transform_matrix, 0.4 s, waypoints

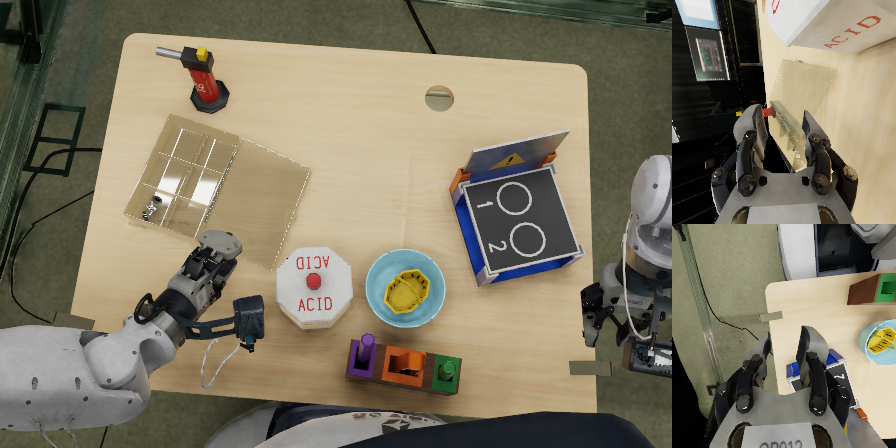R 268 -286 152, -49 5 -87, 10 99 0, 36. L 358 225 82, 81 -43 -40, -44 0 -90, 49. Camera 125 50 1030, 29 2 -96, 8 -100 0
right matrix: -0.866 0.101 -0.490 0.268 0.085 0.995 0.054 -0.286 0.493 0.005 -0.870 0.152; gripper: 0.036
left matrix: -0.387 -0.442 0.809 0.358 -0.903 0.004 -0.430 0.225 0.187 -0.897 -0.400 0.082; gripper: 0.049

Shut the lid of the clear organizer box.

right matrix: -0.866 0.099 -0.490 0.268 0.084 0.995 0.053 -0.286 0.493 0.005 -0.870 0.152
left matrix: -0.440 -0.377 0.815 0.354 -0.893 0.090 -0.440 0.242 0.093 -0.922 -0.376 0.059; gripper: 0.044
